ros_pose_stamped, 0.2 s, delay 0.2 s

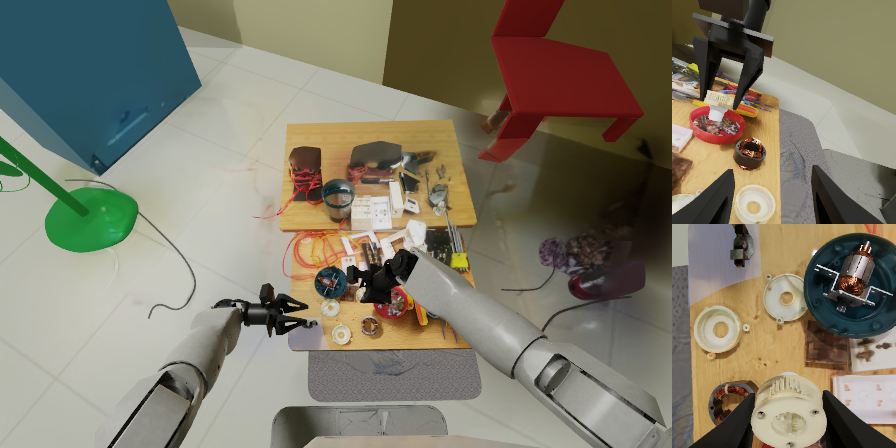R 467 -18 120, -6 48 -87, 99 -6 -10, 40. L 401 151 159, -1 -100 1, -94 2 35, 47. Base. Camera 158 59 1059, 50 0 -86, -1 -100 -1
right_pose: {position: {x: 0.4669, y: -0.0181, z: 0.1202}, orientation: {x: -0.714, y: -0.653, z: -0.147, w: 0.204}}
right_gripper: {position: 0.0403}
left_pose: {position: {x: 0.4006, y: 0.1506, z: 0.1588}, orientation: {x: 0.577, y: -0.404, z: 0.400, w: 0.587}}
left_gripper: {position: 0.0468}
base: {forward: 0.0000, left: 0.0000, turn_left: 0.000}

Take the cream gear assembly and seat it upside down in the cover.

right_pose: {position: {x: 0.4387, y: -0.0248, z: 0.1460}, orientation: {x: -0.674, y: -0.564, z: -0.276, w: 0.390}}
right_gripper: {position: 0.0342}
left_pose: {position: {x: 0.4110, y: 0.1507, z: 0.1616}, orientation: {x: 0.581, y: -0.407, z: 0.407, w: 0.575}}
left_gripper: {position: 0.0481}
